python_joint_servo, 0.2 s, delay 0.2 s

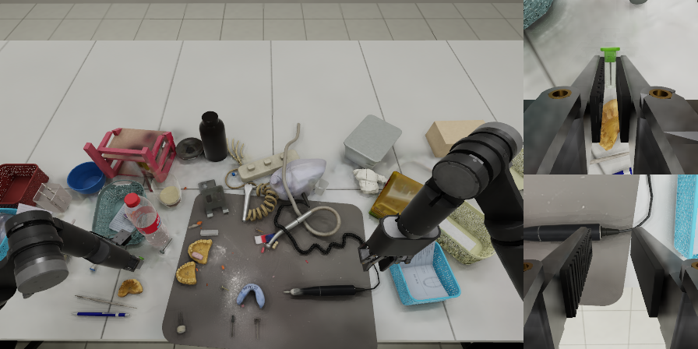R joints -42 57 60 -102 56 125 39, 451 -353 144, 0 -1 -100, 0 -100 1, 27. L joints -117 -86 142 -106 -21 110 -33, 486 202 48, 16 -7 -99, -43 -90 -1, 8. Camera 254 -114 771, 57 0 -82, 0 -100 0
right.servo_j([-0.732, 0.992, 1.044, -1.772, 0.979, 2.175, 0.676])
right.gripper.move(0.027)
left.servo_j([-2.043, -1.493, 2.473, -1.856, -0.360, 1.923, -0.581])
left.gripper.move(0.008)

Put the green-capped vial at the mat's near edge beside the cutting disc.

right.gripper.move(0.030)
left.servo_j([-2.049, -1.514, 2.470, -1.854, -0.367, 1.937, -0.597])
left.gripper.move(0.003)
